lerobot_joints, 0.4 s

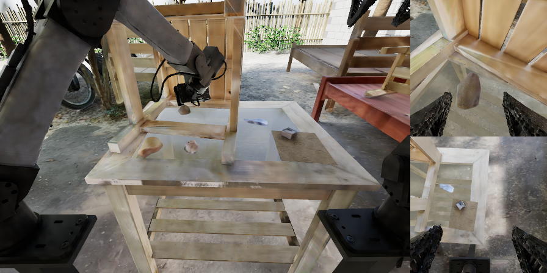R joints -14 77 99 -85 -6 -12, 273 -355 309, 45 1 -89, -1 -100 -1, 94. L joints -39 131 95 -18 -45 -47, 493 61 64, 76 28 -59, 37 -93 3, 70. Camera -172 2 304, 85 0 -52, -1 -100 -1
{"right_j1.pos": -13.6, "right_j2.pos": 77.1, "right_j3.pos": 98.8, "right_j4.pos": -85.1, "right_j5.pos": -6.3, "right_j6.pos": -11.9, "right_grip.pos": 100, "left_j1.pos": -39.1, "left_j2.pos": 131.0, "left_j3.pos": 94.7, "left_j4.pos": -18.5, "left_j5.pos": -44.7, "left_j6.pos": -47.4, "left_grip.pos": 75}

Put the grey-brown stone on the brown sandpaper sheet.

{"right_j1.pos": -13.6, "right_j2.pos": 77.1, "right_j3.pos": 98.8, "right_j4.pos": -85.1, "right_j5.pos": -6.3, "right_j6.pos": -11.9, "right_grip.pos": 100, "left_j1.pos": -38.9, "left_j2.pos": 131.5, "left_j3.pos": 94.7, "left_j4.pos": -21.1, "left_j5.pos": -46.7, "left_j6.pos": -48.3, "left_grip.pos": 76}
